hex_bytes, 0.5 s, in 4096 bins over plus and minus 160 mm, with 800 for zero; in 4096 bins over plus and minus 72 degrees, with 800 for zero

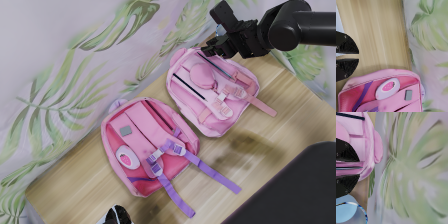R 137 871 499, -41 83 37, 67 0 74, 22. L -151 862 -40, -34 75 57, 86 0 51, 8. Camera 987, 0 96 29, 100 0 0

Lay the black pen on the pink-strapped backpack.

6847D650B7ED920813CAB800800800800800800EDA
